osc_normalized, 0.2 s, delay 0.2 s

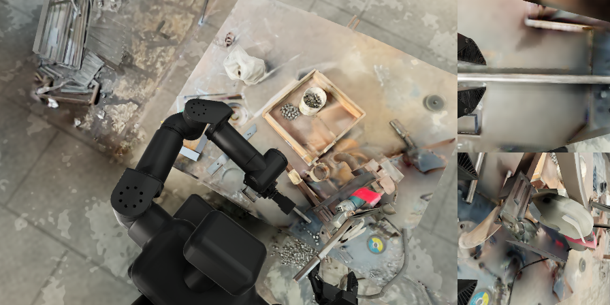R 272 -335 231, 80 20 -56, 24 -97 1, 108. L 335 -16 85, 21 -16 -97, -98 -2 -21, 28. Camera 133 33 1273, 17 14 -98, 66 -75 0

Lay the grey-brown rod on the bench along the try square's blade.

[0.000, 0.000, 0.000, 0.000, 0.000, 0.000, -1.00, 0.014, -0.147, -0.087, 0.000, 0.000, 0.000, 0.50]
